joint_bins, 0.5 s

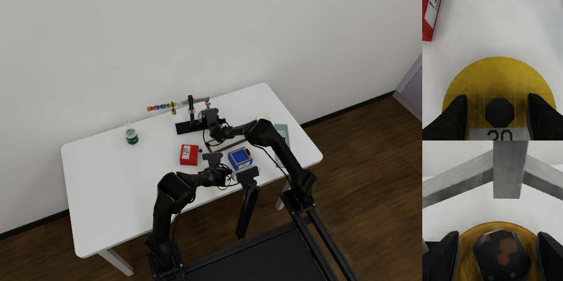R joints 32 139 -88 71 -37 -47, 562 -122 54, 88 -15 -46, -17 -98 -2, 50. L joints -64 108 -56 62 32 -99, 249 -16 72, 55 -17 -82, -30 -95 -1, 39. Camera -316 243 1181, 53 -23 -81, -40 -92 0

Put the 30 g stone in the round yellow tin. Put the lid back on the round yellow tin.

128 127 129 128 130 127 57 128 129 127 127 128 130 25
